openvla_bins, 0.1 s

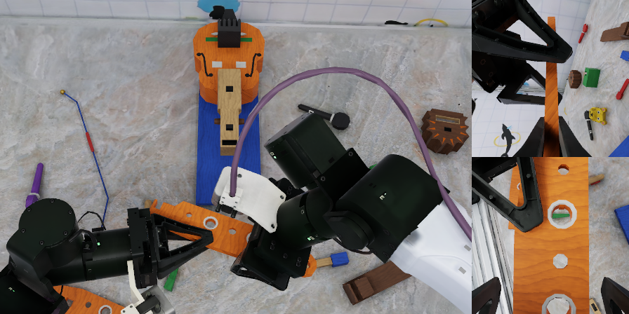R 15 110 651, -56 36 75, 30 -76 58, 76. L -41 105 645, 97 -11 21, -11 59 80, 9. Camera 841, 2 -47 -88

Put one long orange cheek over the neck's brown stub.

128 128 128 128 128 128 199 128 128 128 128 128 128 0
